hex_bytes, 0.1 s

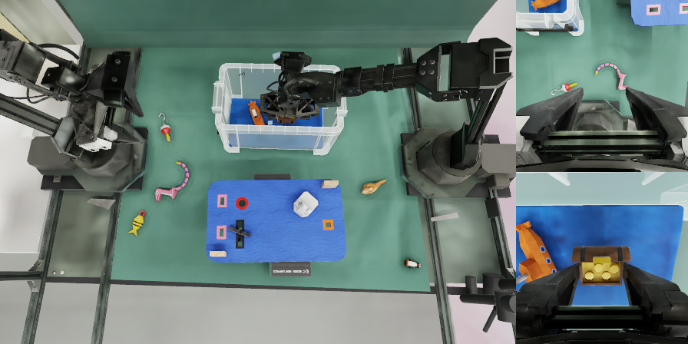R 69 814 424, -2 98 21, 100 3 -4, 50. L -244 561 273, 43 91 -1, -1 0 -100, 52. Camera 873, -1 95 30, 100 1 0

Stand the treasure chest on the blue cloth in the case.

7FF802806800800800E768008008008008008004B6
